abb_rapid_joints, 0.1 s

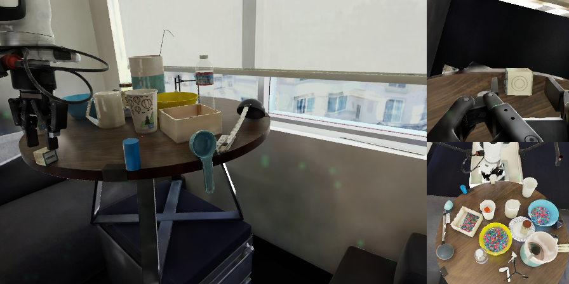R joints 16 -48 -15 -161 -13 105 -1, 258 -11 43, -16 -4 -99, -24 97 0, 57. Camera 55 -603 234, 76 54 -36, 57 -82 -3
MoveAbsJ [16.3,-48.2,-14.7,-160.7,-13.4,104.5,-1.4], vmax, fine, tool0;
g_MoveTo 56.9;

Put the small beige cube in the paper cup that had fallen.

MoveAbsJ [16.0,-47.7,-15.0,-161.7,-13.8,105.8,-1.0], vmax, fine, tool0;
g_MoveTo 57.4;
